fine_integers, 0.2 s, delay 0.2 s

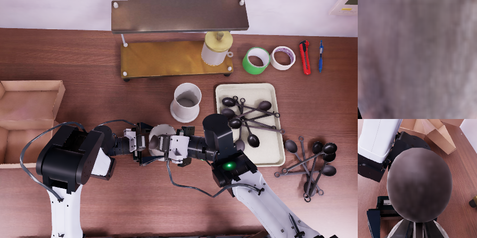R 294 19 182, 23 89 -39, 94 -10 33, 11. L 314 17 51, 9 -100 -4, -100 -9 0, 84. Camera 150 2 864, 29 -5 -96, -1 -100 5
29387,1900,18205,-15074,-16907,-13292,1150,31416,1677,5107,13063,-12000,12518,8393

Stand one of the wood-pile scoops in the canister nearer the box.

28843,1962,14980,-15381,-17148,-12849,0,31408,1696,5125,13061,-12002,12521,7012
